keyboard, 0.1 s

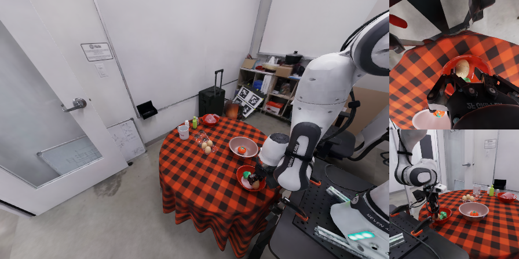R 327 690 369, -1 100 0, -93 -1 -36, 57. Camera 748, -2 63 78, 100 3 0

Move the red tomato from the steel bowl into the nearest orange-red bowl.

> r12 w21 z26
